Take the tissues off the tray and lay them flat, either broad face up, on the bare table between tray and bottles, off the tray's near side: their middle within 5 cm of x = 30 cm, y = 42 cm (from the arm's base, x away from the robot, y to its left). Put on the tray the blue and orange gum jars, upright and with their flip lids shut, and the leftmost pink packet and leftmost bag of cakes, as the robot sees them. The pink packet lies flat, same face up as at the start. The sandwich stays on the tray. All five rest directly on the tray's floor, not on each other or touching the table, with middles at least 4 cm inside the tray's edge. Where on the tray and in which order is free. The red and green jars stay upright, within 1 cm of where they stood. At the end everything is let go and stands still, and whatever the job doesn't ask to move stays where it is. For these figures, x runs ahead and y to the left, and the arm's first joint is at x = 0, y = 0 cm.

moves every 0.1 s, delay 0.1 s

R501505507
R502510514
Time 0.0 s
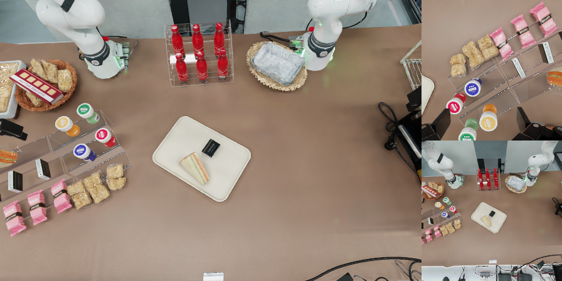C568 R349665319505600505400505505089e354597436

R504519527499501501500
R505525538497502502500
R507533552496502503494
R509538563496503504494
R508542568496503504494
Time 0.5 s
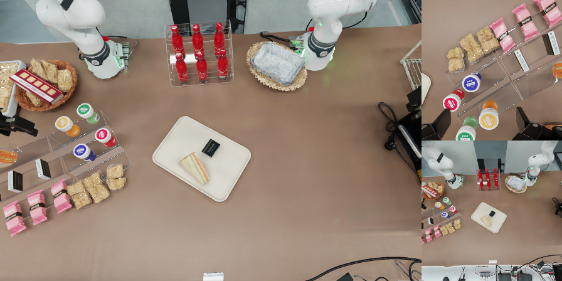C568 R351674328505600505400505507085e355596444

R508545569495503505500
R506543560495503504500
R505541550495502504500
R503533535496502503500
R501526522496501503500
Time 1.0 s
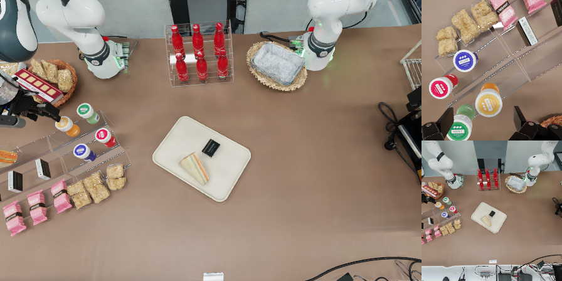C568 R353690348503600503400502509082e356594462

R500515512497501503500
R499507506497501503500
R499501503498501502500
R499498501498501502500
R499497501
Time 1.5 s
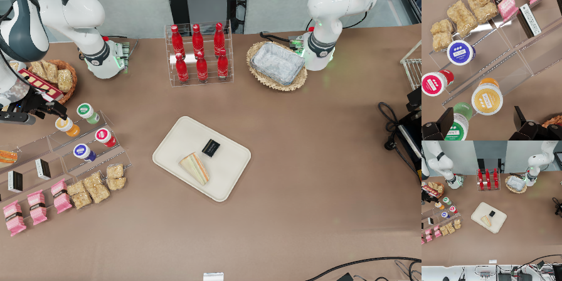C568 R354696352502600502400502510082e356595466

R499498501
R499498501
R499498501
R499498501
R499498501
R500498501
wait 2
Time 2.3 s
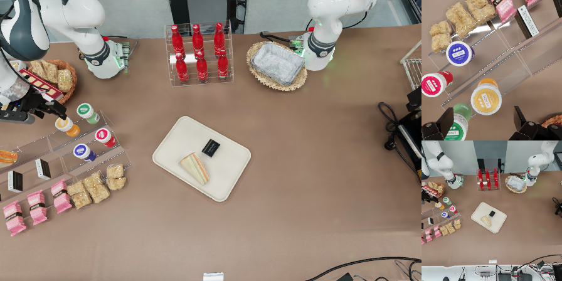C568 R353695352501600501401501510082e356595467

hold
hold
hold
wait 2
R500509499
R499517498
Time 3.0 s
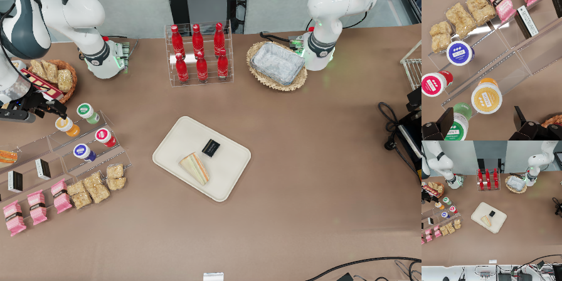C568 R354695352500600500401500510082e356595468

R499528498
R499536497
R500535497
R500531497
R500524497
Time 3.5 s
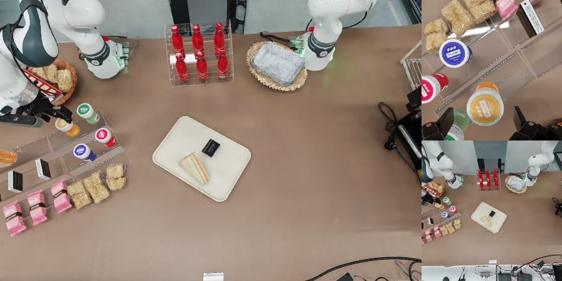C568 R353705352500600500401500511082e356595465

R500519497
R500512498500499500460
R500507498500499500460
R500504498500499500460
R500502498501499500460
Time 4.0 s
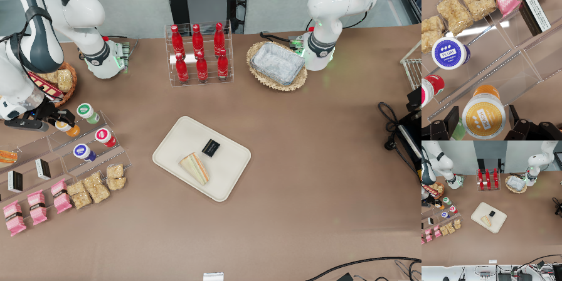C568 R353710352500600500401500510065e356594462

R500502498501499500460
R500502498501499500460
R500502498501500500460
R500502498501500500460
R500502498
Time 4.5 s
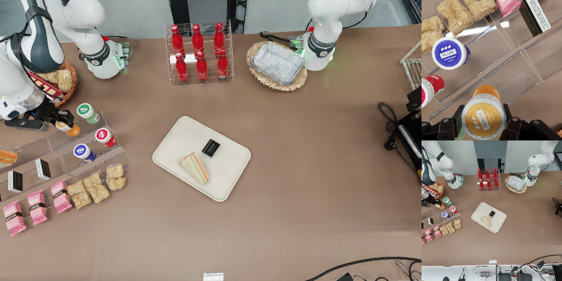C568 R353710352500600499401500510056e356594462

R500502498
R500502498
R500502498
R500492498
R500482498
R500465499
R500450500
R499448502
R499452504
R499467505
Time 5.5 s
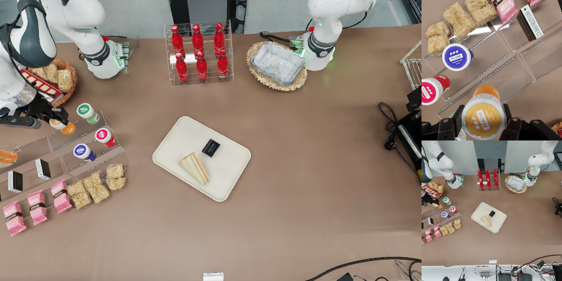C568 R354700350500600500401500510056e356595464

R499480506
R499488506
R499492506
R499492506
R499492505
R499492505
R499492505
R499492505
R499492505
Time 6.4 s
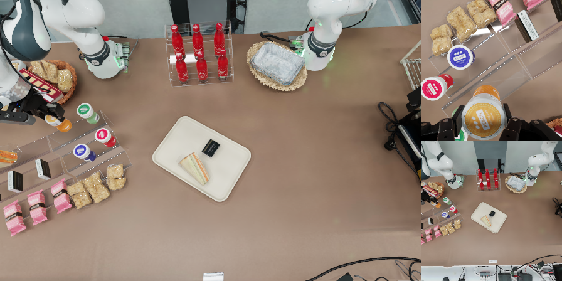C568 R354695350500600499401500510056e356595467

R499492504
R499494503
R499496502
R499499501
hold
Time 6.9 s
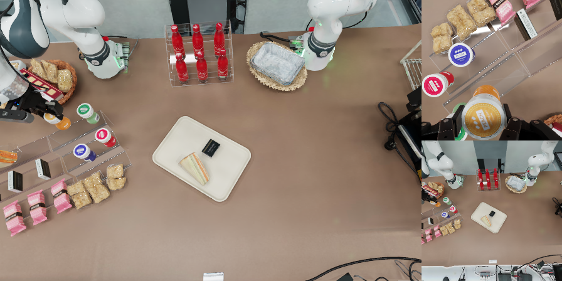C568 R354693351500600500401500510056e356595468

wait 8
R507502496500498500490
R516503490
R534505481500495499490
R550506472500493499490
R567508464499491499490
R579510460499490498490
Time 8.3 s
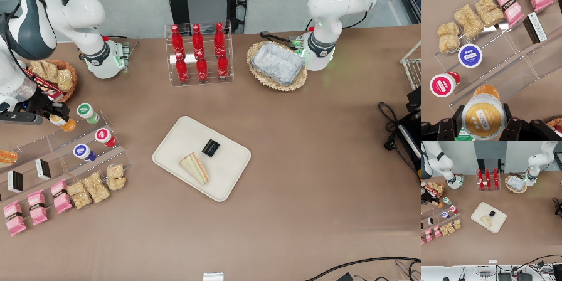C568 R361694349498600501400498505055e357595464

R586511461499490497490
R589512463500490497490
R590512468500490496490
R591513471500490496490
R591517477500490496490
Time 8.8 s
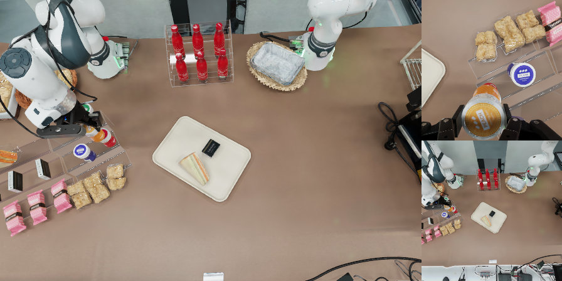C568 R391697339497600500400497491055e361595450

R590521482500490497490
R586530487500490497490
R583538490499490498490
R574550493499491498490
R568559495499492499490
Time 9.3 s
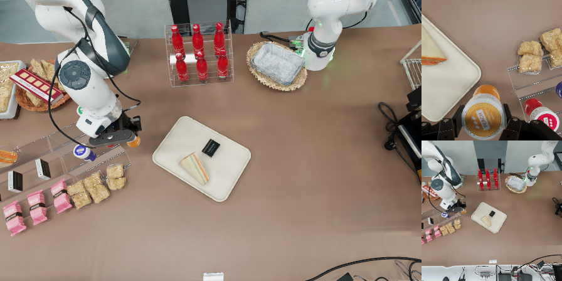C568 R421706337499600501403499478055e367599436

R555569497499494499490
R546576497499496498490
R534575496499497498490
R524572495
R516558495
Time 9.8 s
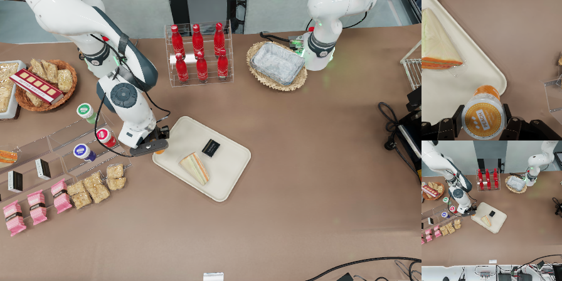C568 R438731338499600501404499471055e374606421

R511545495
R508531494
R507522494
R507513494
R507507495
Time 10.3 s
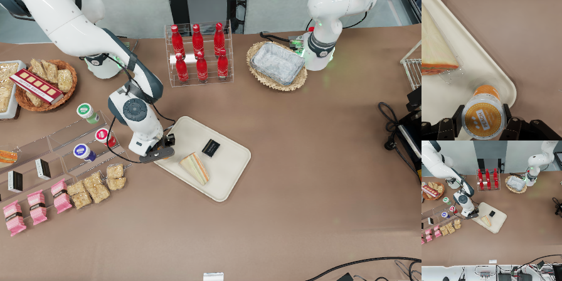C568 R439746338499600502405500470055e377612413

R507504495
R507502495
R507502496
R506503496
R506503496
R506503496
R506503496
R506503496
R506503496
R505503497
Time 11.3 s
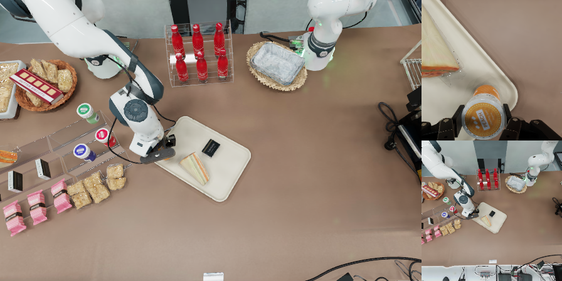C568 R440747338500600501405500470055e377612412

R503502498
R501501499
hold
hold
hold
R500501500500500500526
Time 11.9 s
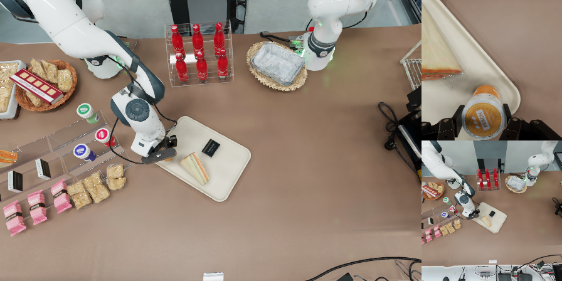C568 R441748337500600500405500470055e378613412

R500501500500500500526
R500501500501500500526
R500501500501500500520
R500501500501500500512
hold
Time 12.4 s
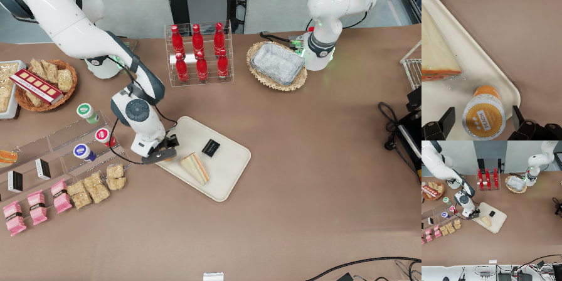C568 R441748337500600500405500470080e378613412

hold
R499500502
R499500502
R499499502
R499499502
R499499502
R499499502
R499489502
R499479502
R504464505501503500500
R509451510501506500500
R526452520501514500500
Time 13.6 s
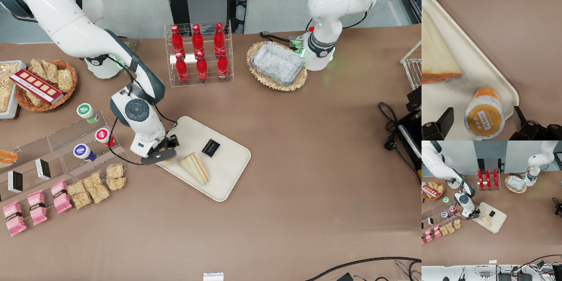C568 R442744335500600499404500471082e378612413

R540458528501521500500
R554475532502528499500
R561489532502532499500
R564502524502534499500
R566511516503535500500
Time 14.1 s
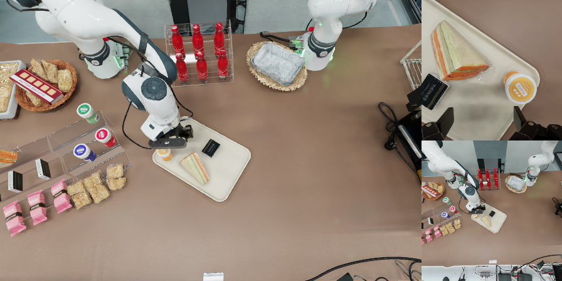C568 R459732344500600498400500501082e382610418

R567519505503536500500
R568523497502536500500
R561532491502532500500
R553538488502527501500
R536538488502518501500
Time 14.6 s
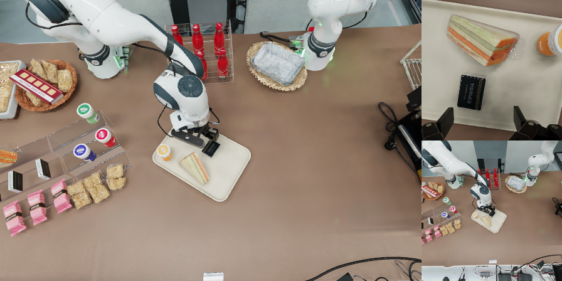C568 R483738347501600499410502543082e395620414

R522534490501511501500
R511521492501506501500
R505509494500504501500
R503500496
R501496498
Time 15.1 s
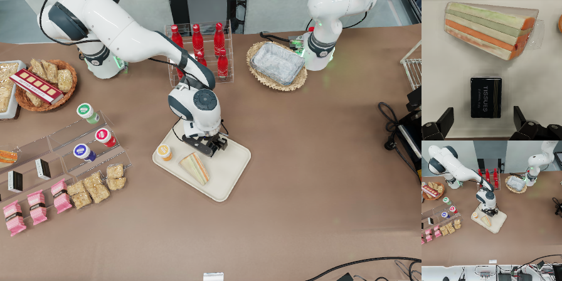C568 R490749345501600500415501553082e403630410

R500497499
R499498500
R498499500
R498499501
R498499501
R499499501
R499499501
R498499500
R498499500
R498499500
R498499501
R499499501
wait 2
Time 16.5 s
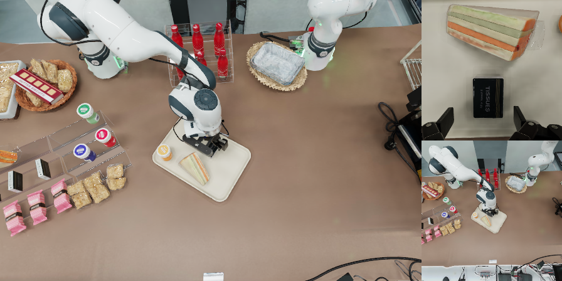C568 R491748344501600500416501554082e403631410

R499507500
R498516499
R498527498
R499536497500501500500
R502535496
R505530495
R506523495
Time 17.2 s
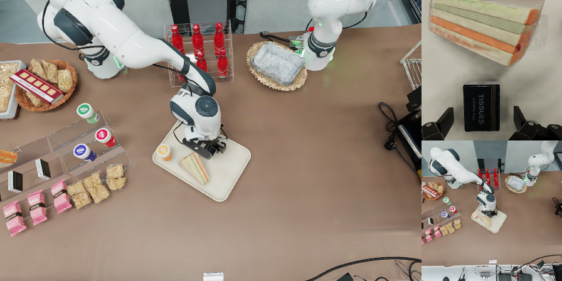C568 R489758345498600501416498555082e405635408

R506518496
R506511496498500498460
R505506496498500498460
R505503496498501498460
R504501496498501498460
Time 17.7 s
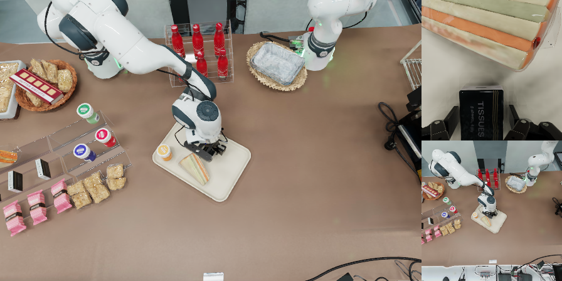C568 R489763345498600501417498555065e406638407

R504501496498500498460
R503502497499500498460
R502503498499500498460
R502502498499500498460
R503502498499500498460
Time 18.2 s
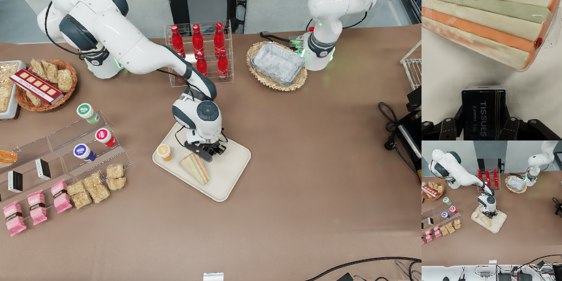C568 R489763344499600501417498555051e406638407

R503502498
R503502498
R503502498
R503502498
R502494498
R501486499
R500473500
R499461500
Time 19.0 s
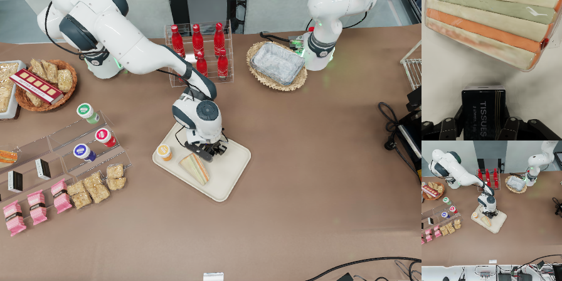C568 R491762343500600500417500555051e406638407

R497458502
R495461505
R493473508
R493484510503500502490
R493492511503500502490
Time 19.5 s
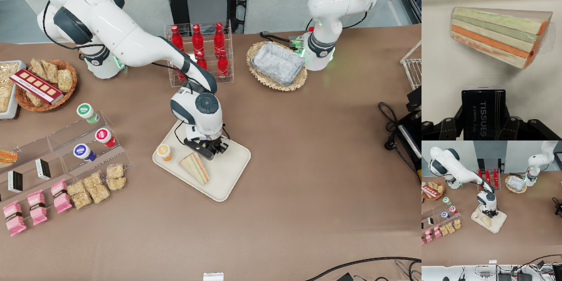C568 R492751341501600497417503555051e405634409

R493495511503500501490
R493495510503500501490
R493495510503500501490
R494494510503500501490
R494494510503500501490
R494494510503500501490
R494494510503500501490
R494494510503500501490
R494494510
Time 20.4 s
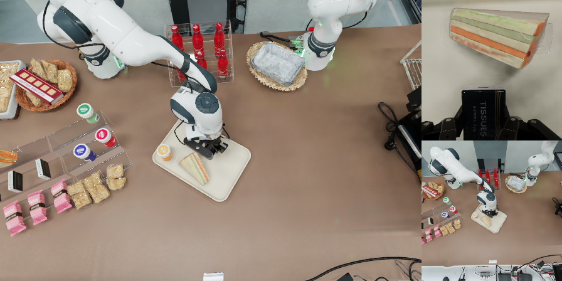C568 R491751342501600498417502555051e404633409

R496495508
R497496506
R498498505
R498499504
R498500504
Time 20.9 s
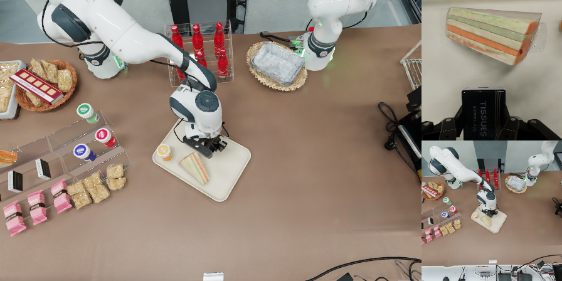C568 R490750343500600499417500555051e404632410

R499499503
R499499503
R499499503
R499499503
R499499503
R499499503
R499499503
R499499502
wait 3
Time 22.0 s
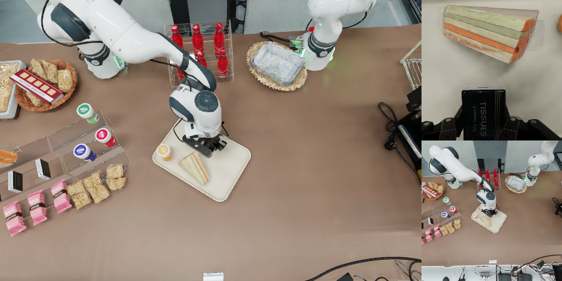C568 R490750344500600500417500556051e404631410

hold
R496499509500497500490
R492499518500496500490
R485498534500493500490
R480497547499490499490
R472497560499488499490
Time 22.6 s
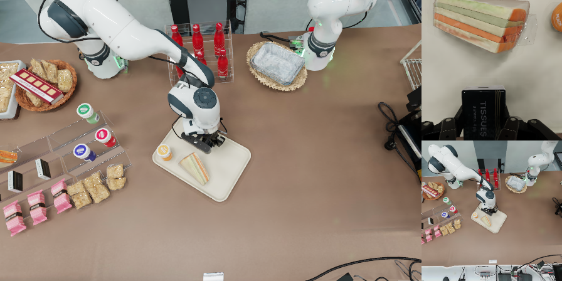C568 R488750350499600502415498552051e402628412

R466496569498486499490
R461495574498485499490
R459495575497484498490
R459499573497485498490
R461504570497485498490
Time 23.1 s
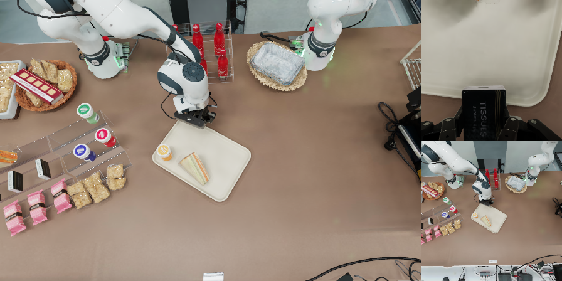C568 R477751377499600503407498537051e395615422

R468512555497487498490
R477519541497490498490
R488523522497493498490
R498526508497495498490
R505523498496497498490
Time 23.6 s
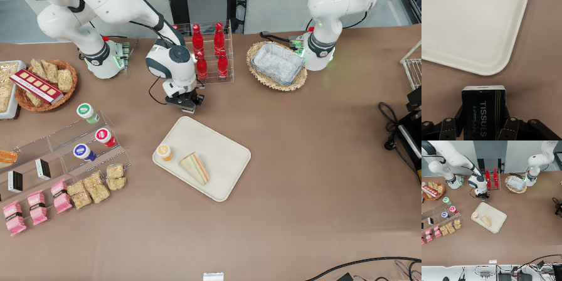C568 R465757397498600503403497526051e390608430

R509523493496498498490
R511518492497499498490
R512513493497499498490
R512508493497499498490
R513505492497499498490
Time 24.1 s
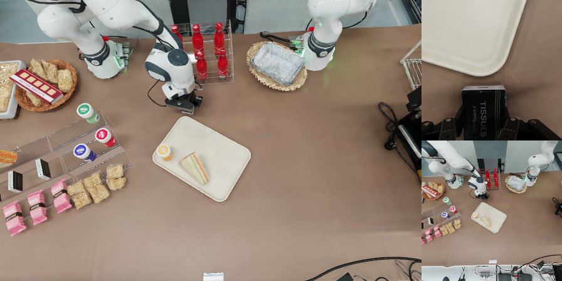C568 R464762398498600503403498524051e392610428

R513504492497499498490
R512504492497499498490
R512504492497499498490
R512504492497499498490
R512504492497499498490
R512504492497499498490
R511504494
R509504496
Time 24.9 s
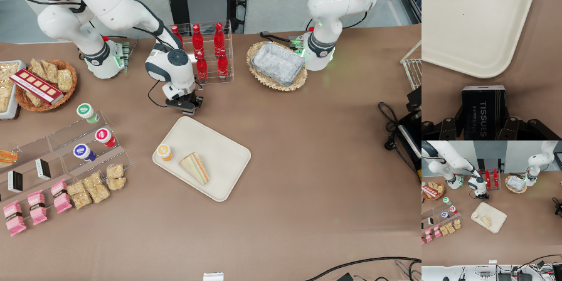C568 R465762397500600501403500523051e392610428

R506502497
R504501497
R504500497
R503500498
R503501498
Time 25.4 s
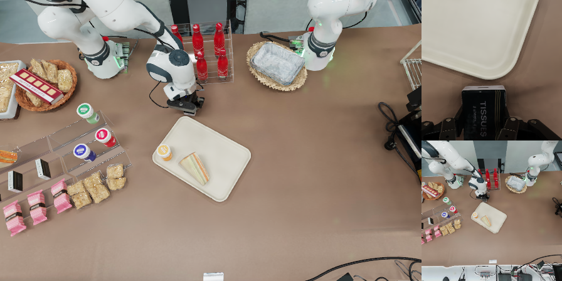C568 R466763397500600501403500523051e393611427

R503501499
R503501499
R503500499
R503500498
R503500498
R503500498
R503500498
R503500498
R502501499
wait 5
R500499500500500500529
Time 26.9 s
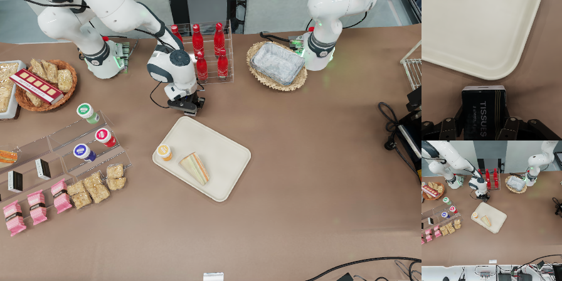C568 R467763396500600500403500523051e394611427

R500500500500500500529
R500500500500500500529
R500500500500500500522
R500500500500500500513
hold
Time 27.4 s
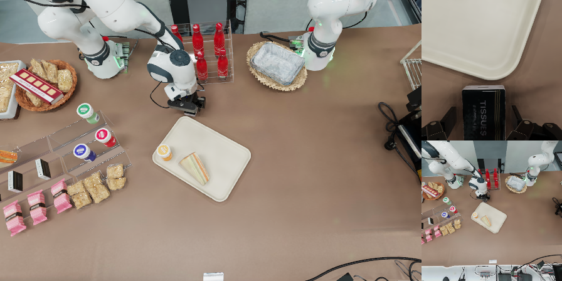C568 R467763396500600500403500523078e394611427

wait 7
R500490500
R500479500
R496459497
R491441495
R478430485504498501500
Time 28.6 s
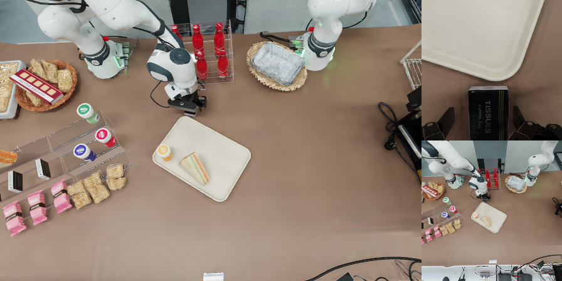C568 R468759395501600499403501524080e392609429

R465426476506496501500
R451436463508494501500
R443448456509493500500
R439464452510492500500
R438475450511491499500
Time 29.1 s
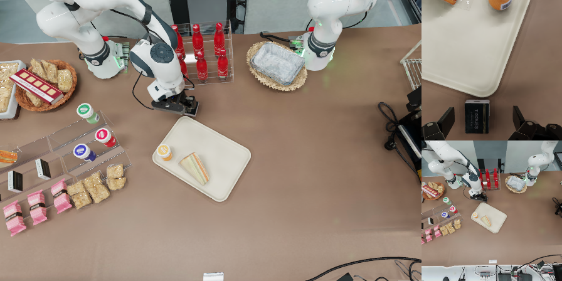C568 R455737380500600503402499520080e379601435

R440485448512490499500
R442491447513490498500
R445497447513490498506
R449502446513491497506
R451505445514491497507
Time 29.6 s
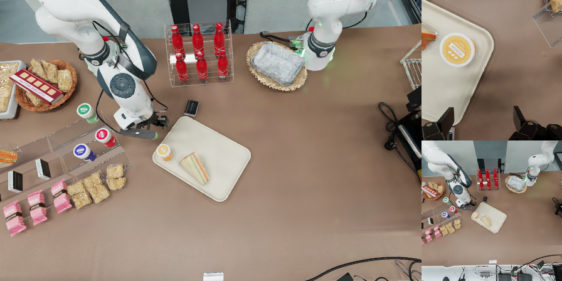C568 R430732357498599513401496511084e373602430

R452507444514491496500
R453508442514491496500
R453509440513491496500
R453510439513490496500
R453512438513490496500
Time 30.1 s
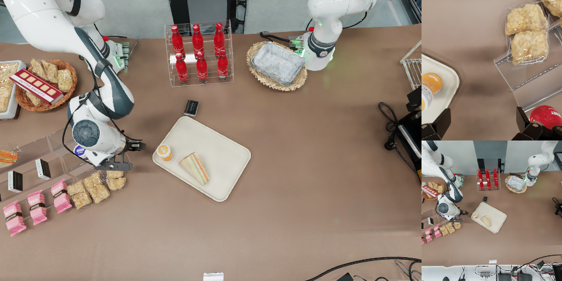C568 R408735334497597525400496502088e371609414

R457514442511490496500
R461516447510491497500
R474517461508493497500
R484516472507494497500
R495510485505495497500
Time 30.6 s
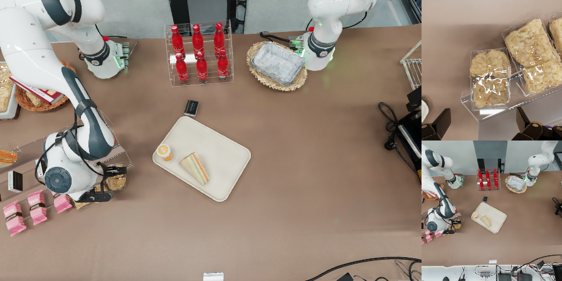C568 R391741315495594534400497494088e369623398

R500503493504496497500
R501497498503497497500
R501493500503497497500
R501493502503497497500
R500494503503497497500
